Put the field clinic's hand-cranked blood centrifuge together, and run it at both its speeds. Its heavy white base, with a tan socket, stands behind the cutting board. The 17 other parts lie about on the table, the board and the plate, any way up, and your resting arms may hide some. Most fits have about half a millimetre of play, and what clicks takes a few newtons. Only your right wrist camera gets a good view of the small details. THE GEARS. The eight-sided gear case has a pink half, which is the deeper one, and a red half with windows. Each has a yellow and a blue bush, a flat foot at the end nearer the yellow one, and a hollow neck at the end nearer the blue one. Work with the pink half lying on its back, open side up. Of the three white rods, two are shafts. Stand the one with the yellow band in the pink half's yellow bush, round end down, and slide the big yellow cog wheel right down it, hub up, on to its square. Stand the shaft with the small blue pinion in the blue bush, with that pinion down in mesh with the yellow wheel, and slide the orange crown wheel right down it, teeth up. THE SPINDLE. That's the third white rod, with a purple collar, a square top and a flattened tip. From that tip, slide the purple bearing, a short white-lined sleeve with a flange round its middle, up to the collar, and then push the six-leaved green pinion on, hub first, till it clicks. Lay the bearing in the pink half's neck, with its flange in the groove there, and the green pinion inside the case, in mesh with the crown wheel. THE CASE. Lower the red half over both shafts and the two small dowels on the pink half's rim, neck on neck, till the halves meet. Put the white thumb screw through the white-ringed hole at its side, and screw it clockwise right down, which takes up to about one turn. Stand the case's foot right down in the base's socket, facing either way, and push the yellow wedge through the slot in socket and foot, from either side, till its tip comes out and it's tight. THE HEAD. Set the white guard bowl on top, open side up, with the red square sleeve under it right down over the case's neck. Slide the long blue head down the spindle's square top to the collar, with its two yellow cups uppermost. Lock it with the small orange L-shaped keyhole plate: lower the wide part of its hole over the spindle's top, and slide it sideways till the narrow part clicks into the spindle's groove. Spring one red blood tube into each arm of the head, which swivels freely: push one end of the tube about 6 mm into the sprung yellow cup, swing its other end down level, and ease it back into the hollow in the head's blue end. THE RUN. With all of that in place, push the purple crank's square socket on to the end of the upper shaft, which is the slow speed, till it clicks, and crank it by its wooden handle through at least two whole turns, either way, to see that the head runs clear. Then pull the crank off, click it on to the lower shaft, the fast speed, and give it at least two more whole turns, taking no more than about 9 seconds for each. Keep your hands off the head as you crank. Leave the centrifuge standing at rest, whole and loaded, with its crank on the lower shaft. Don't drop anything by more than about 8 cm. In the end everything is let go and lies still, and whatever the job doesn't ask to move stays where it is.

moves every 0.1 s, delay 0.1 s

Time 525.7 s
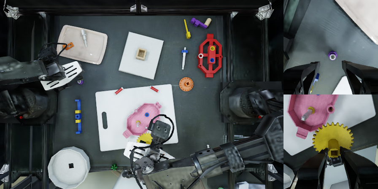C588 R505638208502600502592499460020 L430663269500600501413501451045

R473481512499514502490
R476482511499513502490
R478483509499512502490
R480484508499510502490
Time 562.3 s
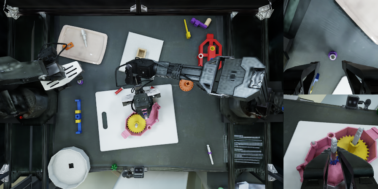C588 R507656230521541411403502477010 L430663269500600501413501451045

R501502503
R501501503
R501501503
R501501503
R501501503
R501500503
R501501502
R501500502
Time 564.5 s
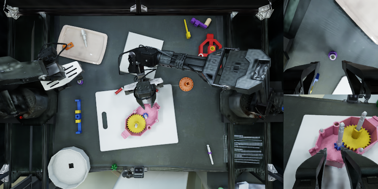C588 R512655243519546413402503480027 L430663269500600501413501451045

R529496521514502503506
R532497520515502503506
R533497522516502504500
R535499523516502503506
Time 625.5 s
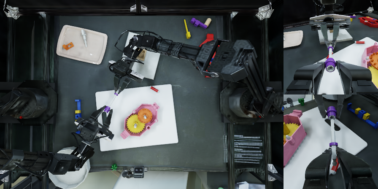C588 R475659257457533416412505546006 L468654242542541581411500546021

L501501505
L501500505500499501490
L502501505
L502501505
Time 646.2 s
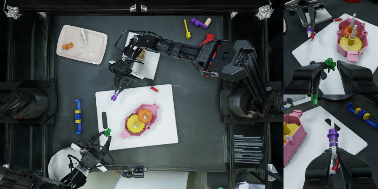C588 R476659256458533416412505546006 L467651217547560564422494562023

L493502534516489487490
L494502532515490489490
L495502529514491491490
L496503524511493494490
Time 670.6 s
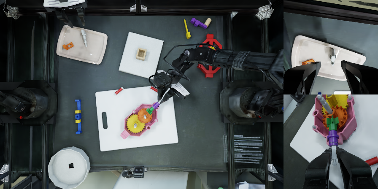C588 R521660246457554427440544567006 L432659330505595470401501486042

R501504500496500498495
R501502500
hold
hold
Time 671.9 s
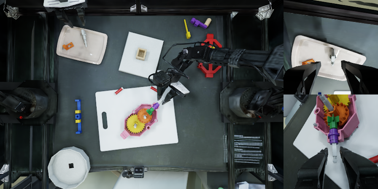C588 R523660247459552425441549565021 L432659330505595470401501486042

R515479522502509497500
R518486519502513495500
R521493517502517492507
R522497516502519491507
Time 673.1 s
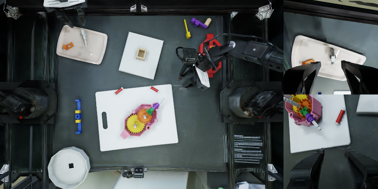C588 R541652267439571463507551586036 L432659330505595470401501486042

R523503515503520490505
R523503515503520491500
R524503516502520490505
R524504516502521490500
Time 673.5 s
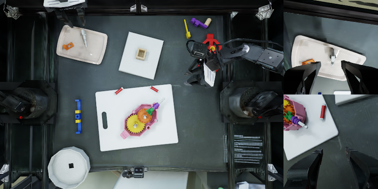C588 R547652272440577478530547583041 L432659330505595470401501486042

R524504516503520490505
R524504516503520490500
R524504516503520490506
R524504517503520489500
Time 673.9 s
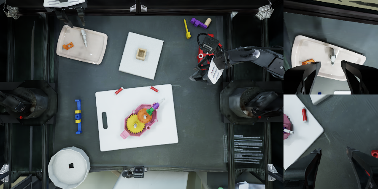C588 R555652278447584496559540570047 L432659330505595470401501486042

R524504517503519489500
R524504516503519489500
R524504516504519489500
R523503516504518489500
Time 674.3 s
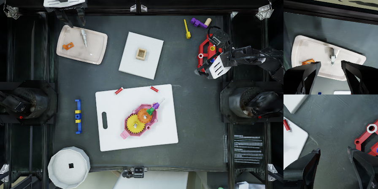C588 R563652285458590511580531552050 L432659330505595470401501486042

R523503515503517489500
R522502516503518490500
R521501517504518490500
R520500518504517490500
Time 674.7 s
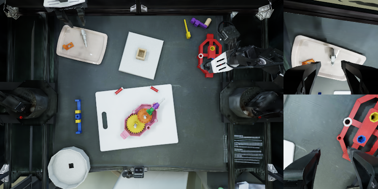C588 R570654289472594520592521533050 L432659330505595470401501486042

R519498519505517490500
R519499519504517489500
R518499517504516490500
R515500515503514491500
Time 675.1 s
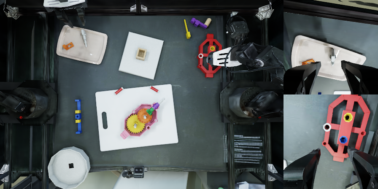C588 R578654294488595527599509510050 L432659330505595470401501486042

R511500513503510493500
R507503511502506495500
R504505509502504496500
R503505509502503497500
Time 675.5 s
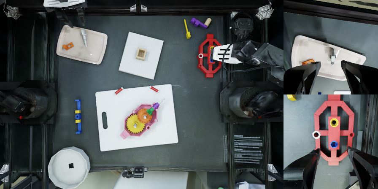C588 R582655297500596530600501496050 L432659330505595470401501486042

R502505507502502498500
R500505507
R500507506
R501508505
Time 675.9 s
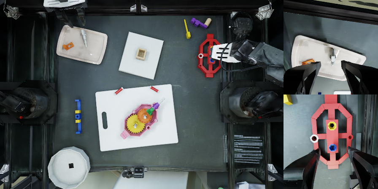C588 R582656299501595531600501494050 L432659330505595470401501486042

R502507503
R503506502
R503505501
R503504501
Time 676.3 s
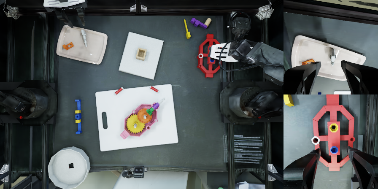C588 R582657300501595531600501495050 L432659330505595470401501486042

R504504500
R503504500
R503503501
R503503501
R503503501
R503503501
R503503501
R502503500
R502502500
hold
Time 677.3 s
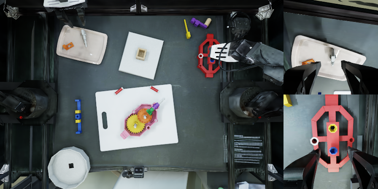C588 R582657300502595531600500495050 L432659330505595470401501486042

hold
R501504501
R501507501
R500514503
R500517504
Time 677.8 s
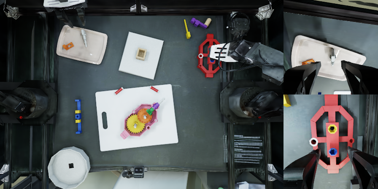C588 R582659300502595531600500495050 L432659330505595470401501486042

R500514503
R500512503
R500512502
R501511503
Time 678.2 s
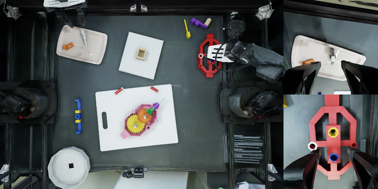C588 R582664301502595531600500495050 L432659330505595470401501486042

R501508502
R501507501
R500507501
R500507501
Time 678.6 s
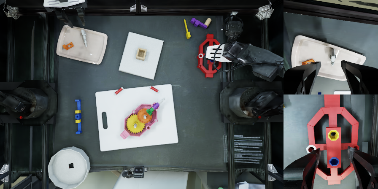C588 R582667302502595531600500495050 L432659330505595470401501486042

R500507501
R501506501
R501504501
R501502500
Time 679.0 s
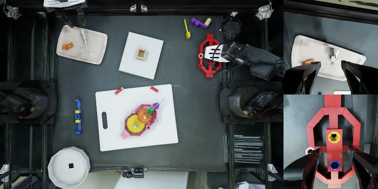C588 R582669303502595531600500495050 L432659330505595470401501486042

R501501499500500500460
R501501500500500500460
R501501499499500500464
R501501499499500500474
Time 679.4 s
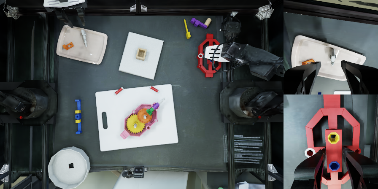C588 R582669303501595532600500495028 L432659330505595470401501486042

R500501499500501500473
R500501499500501500473
hold
hold
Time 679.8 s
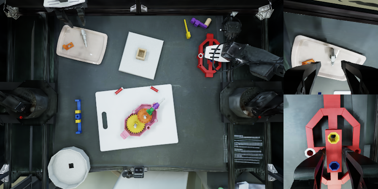C588 R582669303502595532600500494028 L432659330505595470401501486042

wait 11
R500495498
R500489498
R499476499499499500490
R496464500500498501490
R488459499502494502490
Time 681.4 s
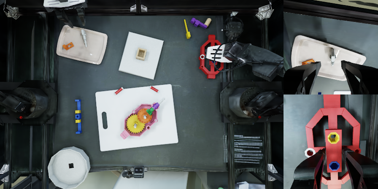C588 R584664301503596529600498495028 L432659330505595470401501486042

R483461495502490502490
R475465488502484502490
R470468484502480502490
R466471481502478503490
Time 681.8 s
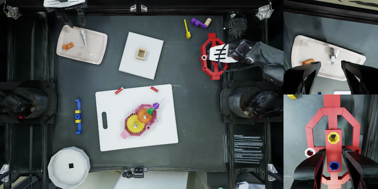C588 R580655297500596529600498507028 L432659330505595470401501486042

R466472479502477503490
R465472479501477503490
R465471478501476502490
R466471478501476502490
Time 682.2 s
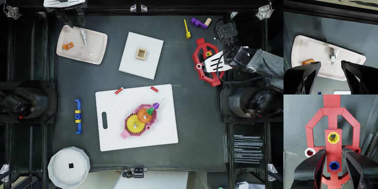C588 R570648289492596528594499533028 L432659330505595470401501486042

R465471477502476503490
R465471477501477503490
R465471477501477503490
R465471476501477503490
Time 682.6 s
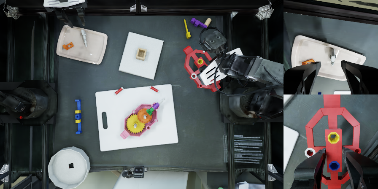C588 R560641280484596524581499558028 L432659330505595470401501486042

R466472476501477503490
R466472475500476503490
R466472475500476503490
R469475477500479502490
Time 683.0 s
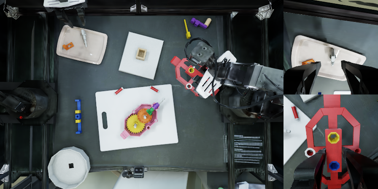C588 R550634272478596519562499579028 L432659330505595470401501486042

R471476479500481503490
R479483487500488503490
R486488492500493503490
R491493497501496502490
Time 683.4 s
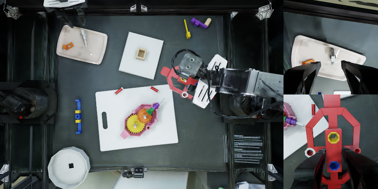C588 R543630266474596514546500589028 L432659330505595470401501486042

R493494498501497502490
R493494498501498503490
R494495499500498503490
R495496499500498503490
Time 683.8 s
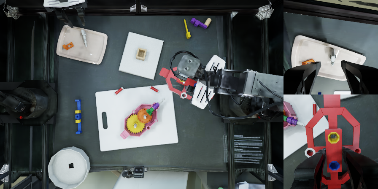C588 R542630265474596513545500589028 L432659330505595470401501486042

R496497499
R492498495501495502490
R488498491501491502490
R480498483500485501490
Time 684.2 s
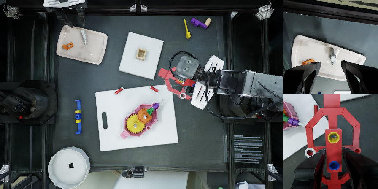C588 R540631264473596513541499591028 L432659330505595470401501486042

R473496478500480502490
R467492474500477503490
R465491473499477504490
R465491473499477504490
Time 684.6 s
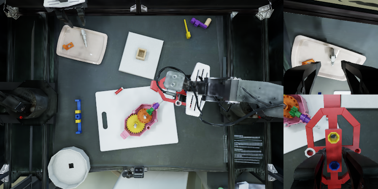C588 R534633258473596506521499598028 L432659330505595470401501486042

R465490473499477504490
R465490472499477504490
R465489471499477504490
R466490471499477503490
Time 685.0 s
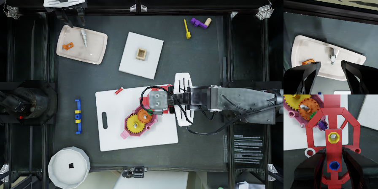C588 R524633249472596498493500600028 L432659330505595470401501486042

R466489471499477503490
R467489471499477504490
R467489471498477504490
R467488471498477504490
